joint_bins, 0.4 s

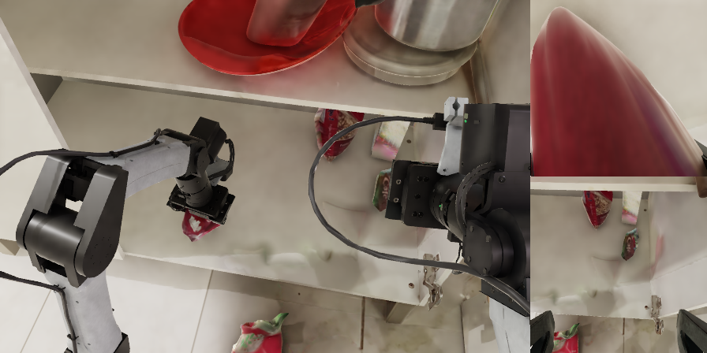R joints 10 64 101 -81 5 5, 239 -201 600, 72 5 -70, 6 -100 0, 81. L joints -12 107 69 -46 1 -1, 347 156 249, 11 -3 -99, -20 -98 1, 77. Camera -93 -54 1031, 58 11 -81, 18 -98 0

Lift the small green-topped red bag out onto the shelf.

128 128 128 128 128 128 213 128 129 129 127 127 128 254
